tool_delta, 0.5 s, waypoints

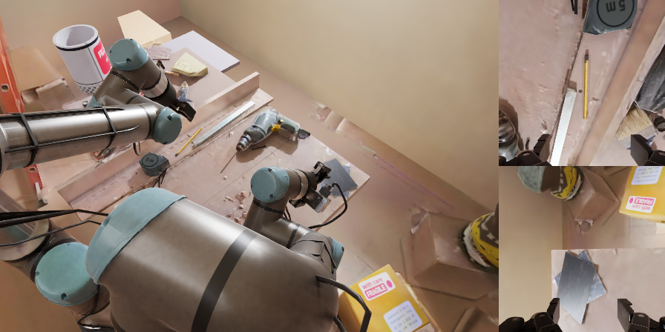R 203 760 510, 53 71 46, -53 71 -47, 67. L -218 683 730, 17 91 36, -87 -3 50, 87. Camera 852, 0 79 61, 100 0 0

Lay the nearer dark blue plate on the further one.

R500489471500500500521 L500500500500500500501
